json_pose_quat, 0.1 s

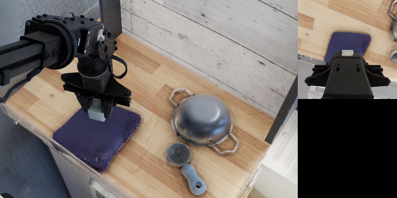R 254 80 62, 0 1 -100, 34 -94 -1, 24. Camera 35 -177 576, 44 33 -83, 60 -80 0
{"arm": {"position": [0.254, 0.080, 0.062], "rotation": [0.006, -0.985, -0.175, 0.001], "gripper": 0.024}}

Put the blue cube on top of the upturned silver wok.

{"arm": {"position": [0.280, 0.048, 0.068], "rotation": [0.005, -0.981, -0.193, 0.003], "gripper": 0.013}}
